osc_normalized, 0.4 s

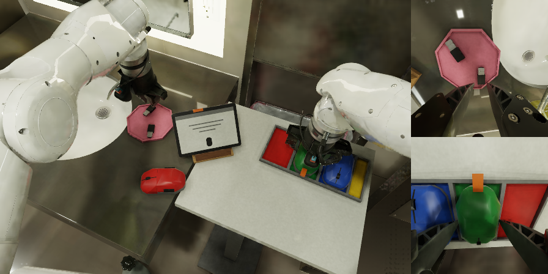R 533 -266 26, 20 -6 -98, 30 95 0, 69. L 631 186 47, 15 0 -99, 42 91 6, 28. Camera 85 -56 705, 56 8 -83, 15 -99 0

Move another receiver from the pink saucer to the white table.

[-0.017, 0.009, 0.121, -0.004, 0.005, -0.004, -0.59, 0.008, 0.008, -0.130, -0.002, -0.013, -0.028, 0.34]
